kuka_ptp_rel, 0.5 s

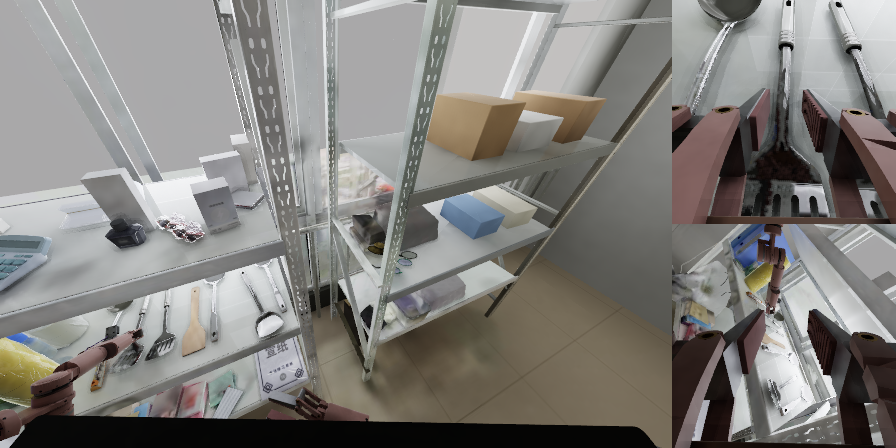R joints -106 101 39 -77 143 22 141, 199 126 225, 27 96 -3, 52 -12 85, 37. L joints -57 -70 94 -85 45 26 -98, 446 710 26, 66 32 -68, 43 -90 0, 28. Torso joints 406. Base. Camera 58 -1 811, 79 1 -61, 1 -100 0

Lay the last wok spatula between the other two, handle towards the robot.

R: GRIP(38.5)
L: PTP_REL {A1 3.74, A2 3.91, A3 1.19, A4 -7.67, A5 -4.92, A6 4.64, A7 1.51}
L: GRIP(31.8)
